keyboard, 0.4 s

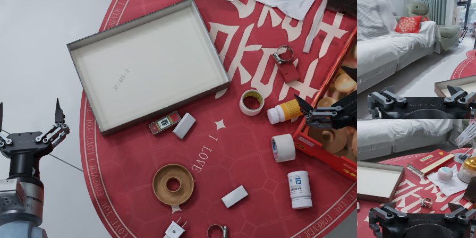R 257 945 337, -42 57 71, 85 -2 52, 104. L -281 974 308, -8 29 95, 100 1 8, 104. Camera 1101, 0 96 27, 100 0 0

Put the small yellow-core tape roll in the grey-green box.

R> a36 s2 k6 q6 l6
